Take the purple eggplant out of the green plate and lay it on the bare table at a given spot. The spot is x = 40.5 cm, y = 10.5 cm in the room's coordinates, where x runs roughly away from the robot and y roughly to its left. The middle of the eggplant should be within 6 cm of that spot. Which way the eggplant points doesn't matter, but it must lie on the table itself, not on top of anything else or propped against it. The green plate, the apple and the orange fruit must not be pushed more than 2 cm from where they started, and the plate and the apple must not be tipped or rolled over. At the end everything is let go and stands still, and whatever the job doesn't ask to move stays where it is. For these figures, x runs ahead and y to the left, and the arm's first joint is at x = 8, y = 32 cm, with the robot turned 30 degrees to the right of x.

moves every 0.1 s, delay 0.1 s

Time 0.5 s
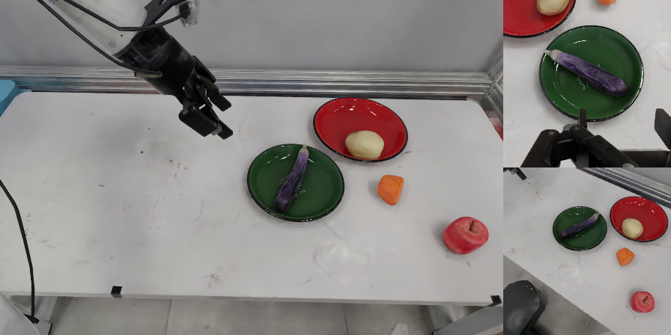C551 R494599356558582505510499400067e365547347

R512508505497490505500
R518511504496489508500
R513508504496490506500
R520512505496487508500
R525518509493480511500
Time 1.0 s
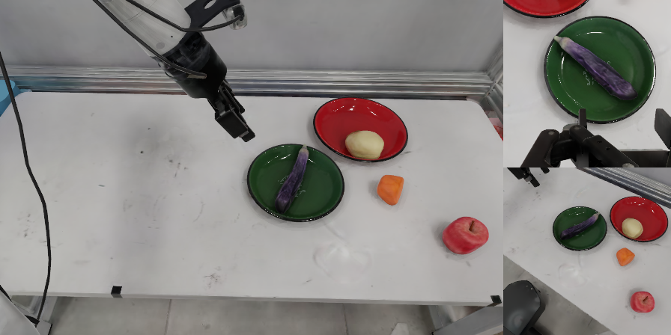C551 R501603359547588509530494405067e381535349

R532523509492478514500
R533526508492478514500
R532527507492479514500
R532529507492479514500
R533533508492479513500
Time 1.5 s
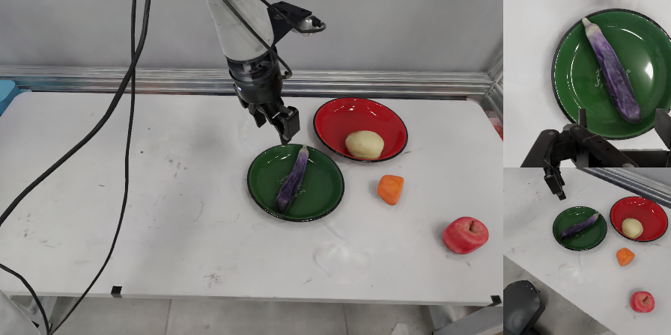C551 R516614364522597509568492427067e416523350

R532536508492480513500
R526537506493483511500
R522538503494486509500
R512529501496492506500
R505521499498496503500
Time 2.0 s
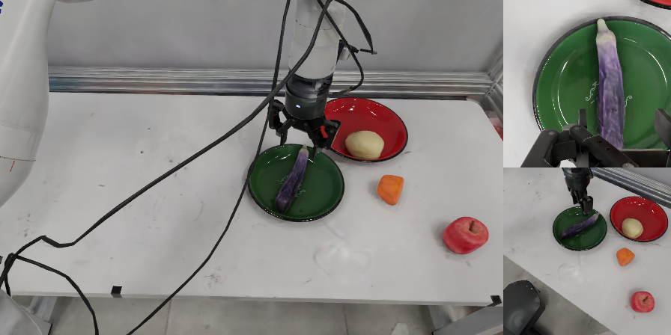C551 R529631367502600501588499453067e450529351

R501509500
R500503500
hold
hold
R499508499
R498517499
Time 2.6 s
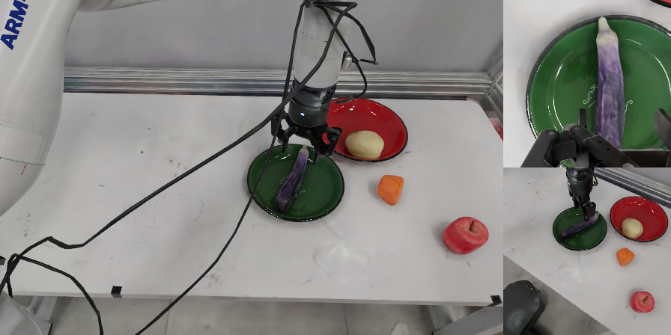C551 R530635367500600500590500455067e453532352

R496531499500499501500
R495540498
R496536497
R497528499
R498518500
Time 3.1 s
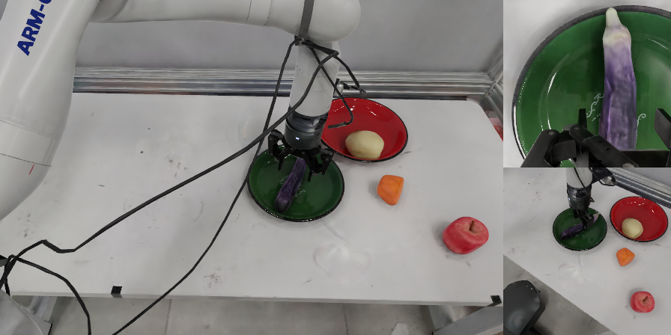C551 R529650367500600500590500456067e453536355

R498514499
R499507500500499500460
R499503500500499500460
R500500500500500500460
R500500501500500500465
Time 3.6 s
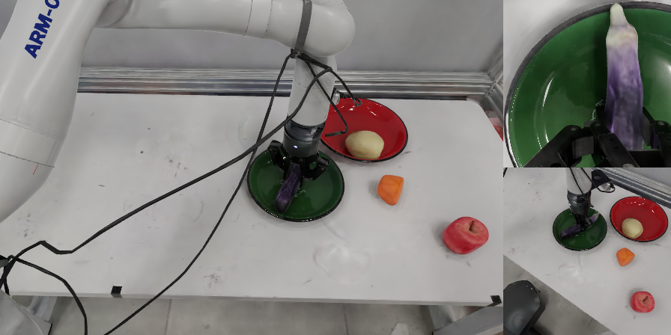C551 R528655366500600500590500457035e454538356

R500500501500500500467
R500500500500500500468
R499500500500500500468
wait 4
R500492500
R500484500
R499465496
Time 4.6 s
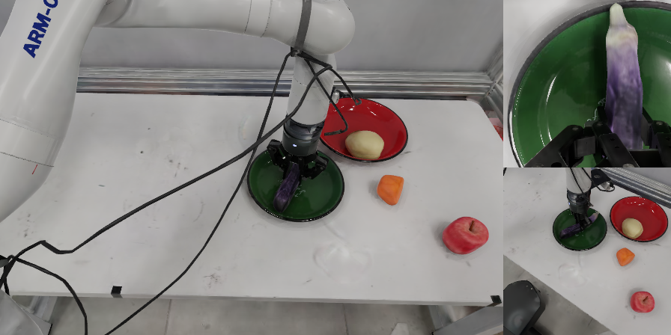C551 R528653366499600500590501457033e453537355

R496451492
R494456489
R492469488
R494485492
R499495498
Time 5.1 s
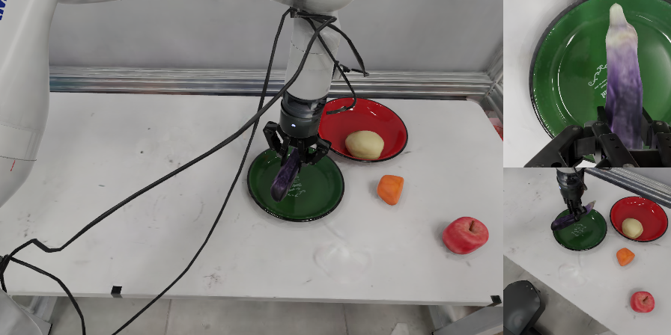C551 R525635362500600500590500457033e449529351

hold
hold
R498499496500504500490
R496498494500507500490
R493497489500514500490
R490496484500520500490
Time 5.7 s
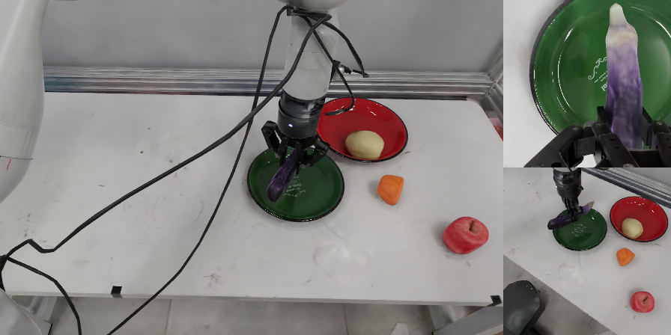C551 R523635360500600500586500449033e447527351

R486496478500524500490
R484496476500526499490
R484497475500527499490
R484498475500528500490
R483500473500528500490
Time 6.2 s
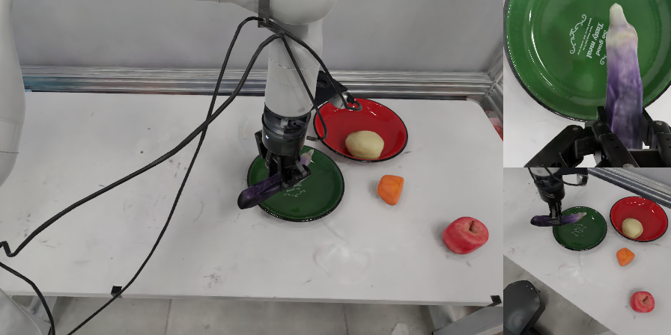C551 R516633348500600500553500415033e438526352

R482501472500527500490
R480504472500527499490
R480507471500527499490
R479518473500527500490
R480528475500527500490
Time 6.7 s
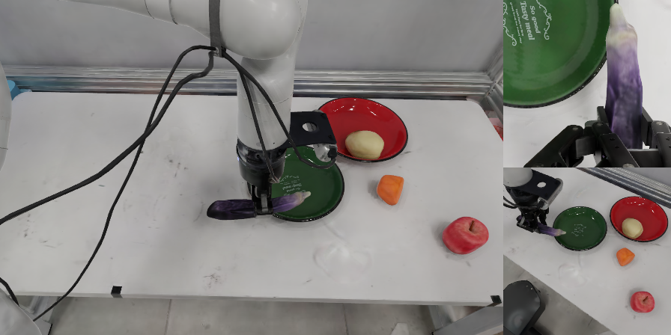C551 R506636333500600501504500400033e431528354

R486534484499518500490
R492535493499509500490
R496529499500503501490
R497523500
R500516500
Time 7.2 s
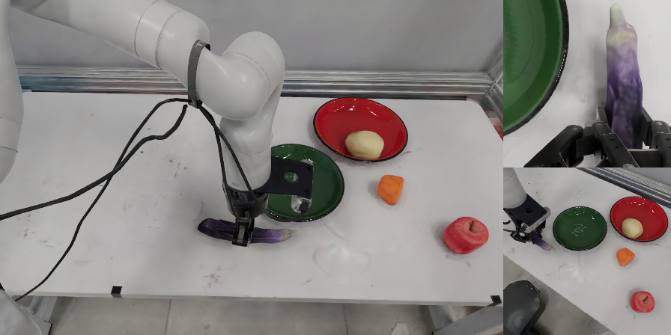C551 R501651328500600500482500402033e431535359

R499513500
R500506500
R499502499
hold
hold
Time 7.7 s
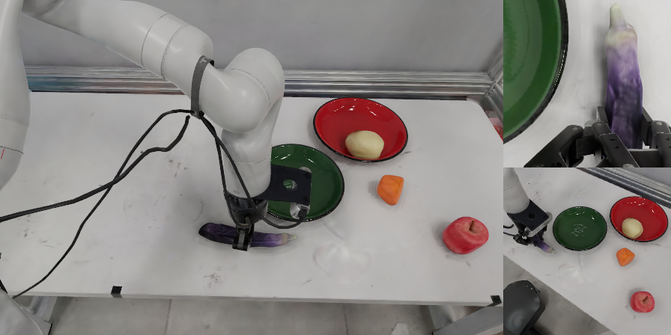C551 R501655328500600500482500402033e433537360

hold
hold
R501500500500500500522
R500500500500500500522
R500500500500500500518
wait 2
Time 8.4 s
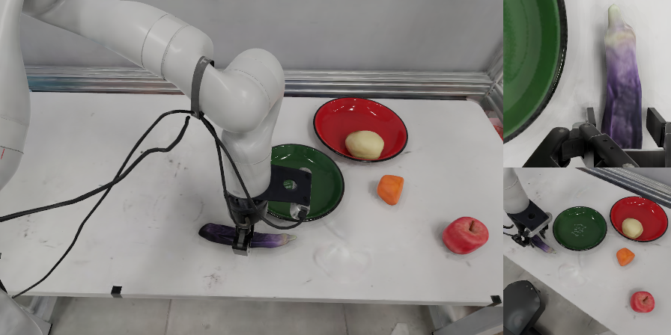C551 R501655328500600500482500402053e432536360

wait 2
R500490500
R500480500
R502458501
R501442501
R503447503501500498534
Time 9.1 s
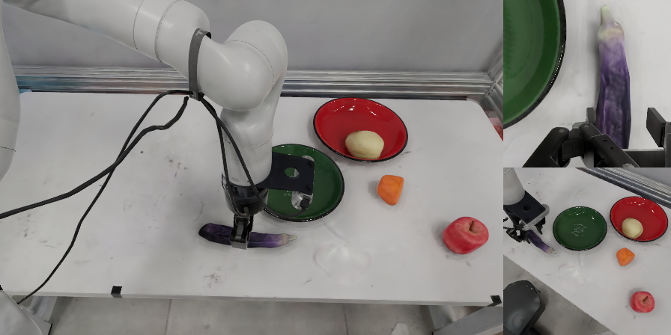C551 R500644328499600500481499402053e430532357

R502461502501500499534
R501481501500499500522
R502494501500499499505
hold
hold
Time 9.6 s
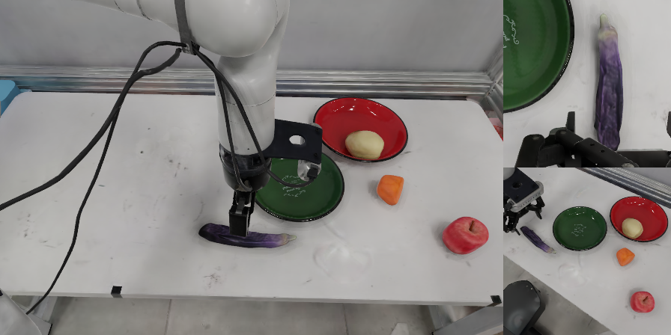C551 R501630328501600500482500402087e427526353

hold
hold
hold
hold
hold
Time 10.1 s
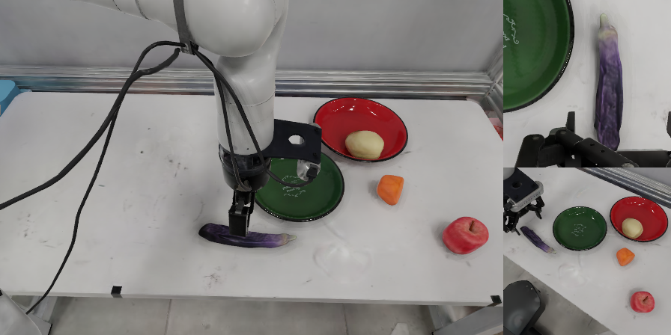C551 R501630328501600500482500402087e426526353

hold
hold
hold
hold
hold
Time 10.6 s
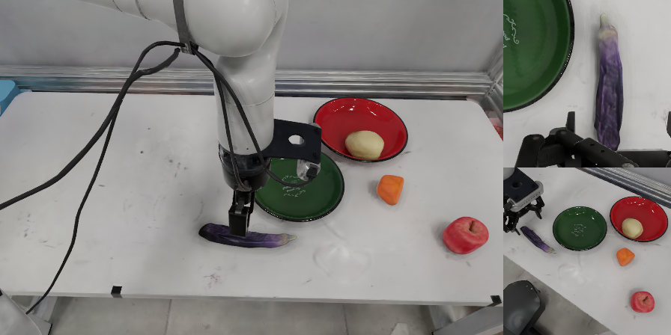C551 R501630328501600500482500402087e426526353

hold
hold
hold
hold
hold
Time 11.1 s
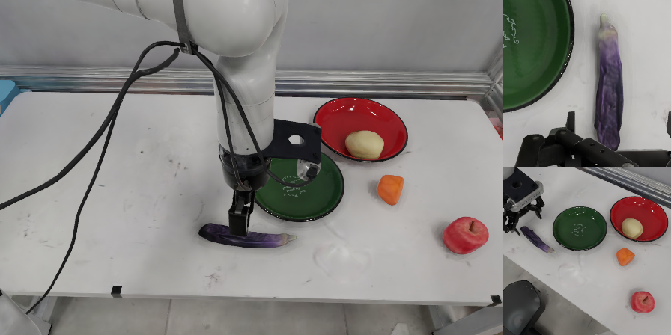C551 R501630328501600500482500402087e426526353

done
